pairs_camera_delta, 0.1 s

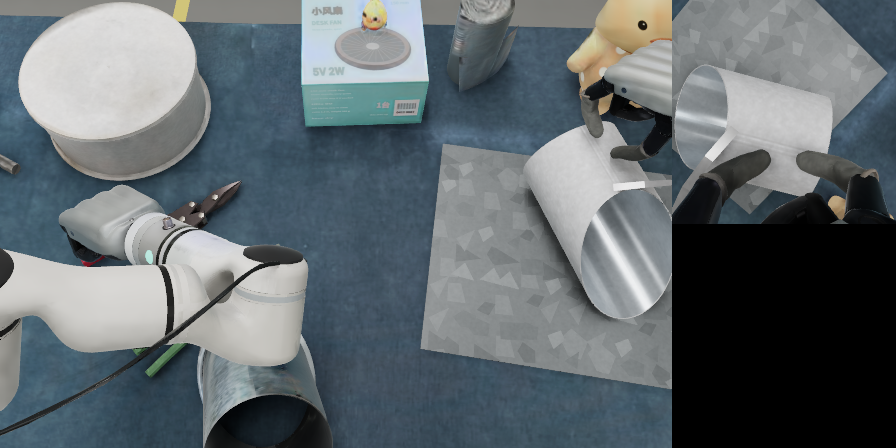R 304 -93 714, -17 52 84, -55 -75 35, 20, tips 11 99 112, 1 121 140, -13 87 93, -29 86 83, -46 85 74. L -230 38 758, 1 49 87, -74 -58 34, 9, tips -14 103 109, 1 120 141, 11 88 85, 26 89 73, 44 91 67. Camera 751, 0 -42 -91

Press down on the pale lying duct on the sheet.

R: position x=+0 y=+0 z=+0 grip=-1 | L: position x=+1 y=+3 z=+5 rotation rx=+0.5 ry=+0.9 rz=+0.7 grip=+25 thumb thumb_x=+1 thumb_y=-4 thumb_z=+8 index index_x=+0 index_y=+6 index_z=+2
